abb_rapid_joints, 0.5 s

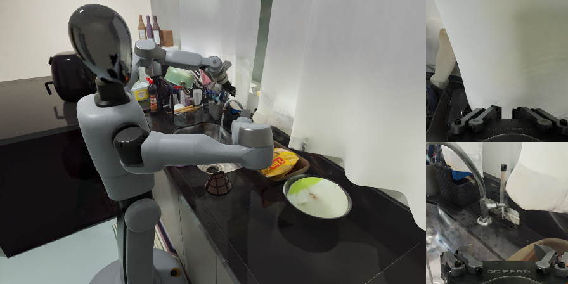R joints -148 -54 97 100 100 -11 13, 616 46 139, 60 62 -50, 72 -70 0, 85. L joints 125 46 -78 -76 -146 32 -42, 731 347 210, 63 15 -76, 18 -98 -5, 13. Camera -102 -878 758, 41 76 -51, 88 -48 0
T_ROB_R: MoveAbsJ [-148.3,-53.9,97.0,99.6,100.1,-11.3,13.3], vmax, fine, tool0;
T_ROB_R: g_MoveTo 84.9;
T_ROB_L: MoveAbsJ [124.9,45.9,-78.2,-76.5,-145.7,32.0,-42.2], vmax, fine, tool0;
T_ROB_L: g_MoveTo 12.7;

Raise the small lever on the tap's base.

T_ROB_R: MoveAbsJ [-148.3,-54.0,96.9,99.6,100.1,-11.2,13.3], vmax, fine, tool0;
T_ROB_R: g_MoveTo 85.8;
T_ROB_L: MoveAbsJ [124.1,47.2,-75.4,-75.6,-146.6,31.3,-40.4], vmax, fine, tool0;
T_ROB_L: g_MoveTo 7.1;
